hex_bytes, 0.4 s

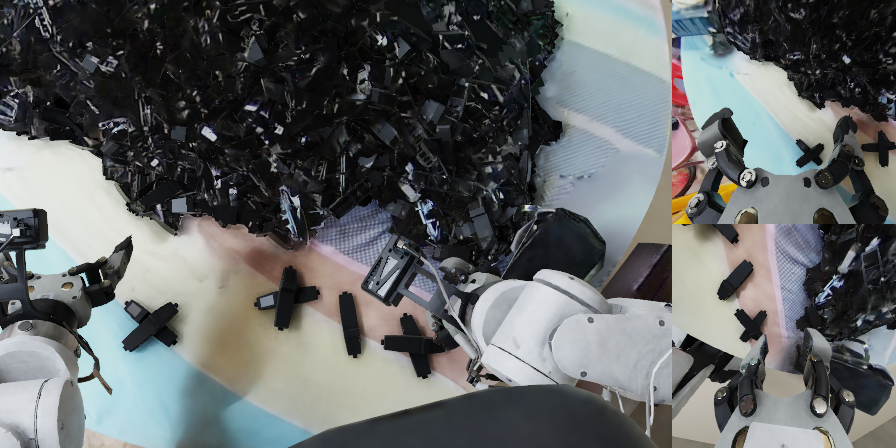R 127 876 149, -23 92 31, 53 -15 84, 46. L -297 826 197, -9 59 80, 99 0 11, 120. Camera 968, 0 97 26, 100 0 0

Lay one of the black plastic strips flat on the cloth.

7556F386282275A66DAF9800800800800800800000
